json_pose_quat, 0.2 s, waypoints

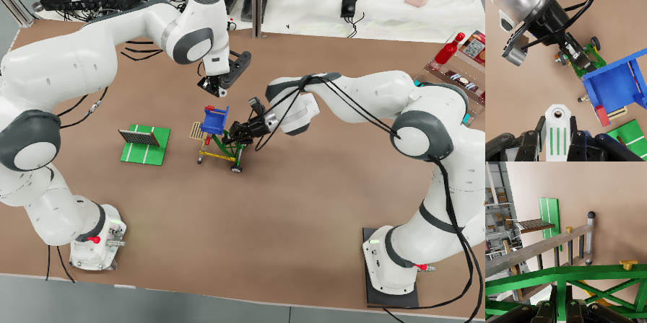R 329 90 132, -26 85 -46, -6 -49 -87, 11. L 420 114 318, -2 -3 -100, -86 51 0, 30. Camera -186 -4 1162, 39 2 -92, 8 -100 1
{"right": {"position": [0.329, 0.090, 0.132], "rotation": [0.504, -0.853, -0.042, 0.127], "gripper": 0.011}, "left": {"position": [0.420, 0.114, 0.318], "rotation": [0.014, 0.496, -0.868, 0.007], "gripper": 0.030}}

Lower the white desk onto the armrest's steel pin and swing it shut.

{"right": {"gripper": 0.000}, "left": {"position": [0.363, 0.145, 0.351], "rotation": [-0.002, 0.326, -0.945, 0.001], "gripper": 0.000}}
